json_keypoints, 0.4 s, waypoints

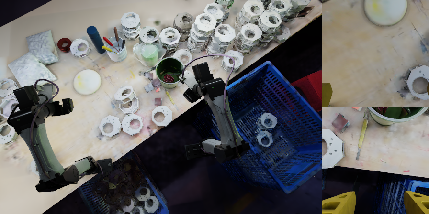R 266 -256 259, 33 13 -94, 59 -80 10, 48. L 279 358 302, 46 1 -89, -1 -100 -1, 94. Camera -43 -60 1133, 28 -4 -96, -15 -99 0
{"right": {"points": [227.1, -271.5, 371.8, 246.1, -229.0, 256.1, 286.3, -283.5, 262.7]}, "left": {"points": [223.4, 357.2, 408.0, 278.4, 300.6, 301.1, 279.5, 415.0, 302.3]}}

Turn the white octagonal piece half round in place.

{"right": {"points": [243.4, -168.8, 320.3, 227.0, -150.2, 198.2, 293.3, -159.2, 206.5]}}
